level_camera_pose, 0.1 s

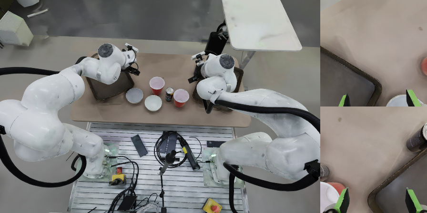R 240 887 630, -16 91 38, 88 -4 47, 84. L -168 890 678, 17 91 37, 90 1 -44, 83. Camera 1062, 2 90 44, 100 -2 0
R560722408484591538588496547084 L458722419517591537590501456083

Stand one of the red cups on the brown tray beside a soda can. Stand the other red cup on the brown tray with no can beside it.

R558722401485594529593504537042 L464723416517595527593493464042
